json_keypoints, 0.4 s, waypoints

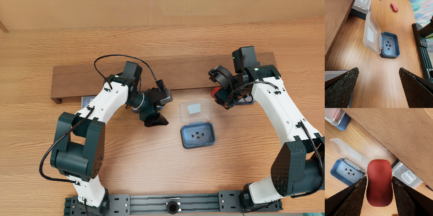R 349 -185 129, 20 18 -96, 68 -74 1, 50. L 304 27 97, -16 -72 -68, -94 -10 32, 81. Camera 20 36 903, 35 -1 -94, -3 -100 -1
{"right": {"points": [325.5, -206.2, 244.2, 325.8, -159.4, 128.3, 373.0, -210.9, 128.7]}, "left": {"points": [323.2, 113.4, 178.0, 256.5, 22.5, 112.7, 352.0, 32.2, 80.3]}}

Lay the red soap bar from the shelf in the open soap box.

{"right": {"points": [273.2, -179.0, 235.5, 240.6, -122.7, 129.6, 305.3, -127.7, 126.9]}, "left": {"points": [323.2, 113.6, 177.9, 257.1, 22.6, 112.3, 352.2, 32.5, 80.3]}}
